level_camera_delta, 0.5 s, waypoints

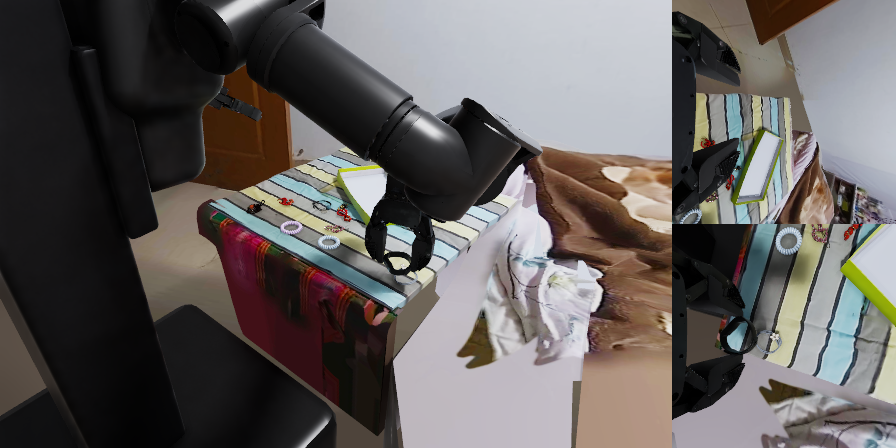R 125 569 739, -1 100 0, 91 1 -42, 59. L -214 397 1148, 62 57 54, 67 -3 -74, 82. Camera 622, 0 54 84, 100 0 0

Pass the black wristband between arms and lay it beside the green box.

R490485520511496502460 L512506494486504497500
